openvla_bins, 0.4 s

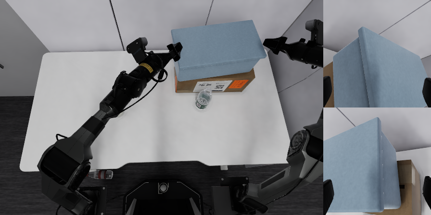R 407 -222 695, -44 -48 76, 86 3 52, 100. L 22 -196 685, 51 -61 60, 68 -15 -72, 100. Camera 892, 1 -34 -94

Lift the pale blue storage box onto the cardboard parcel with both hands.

127 128 128 128 128 128 255 128 128 128 128 128 128 255
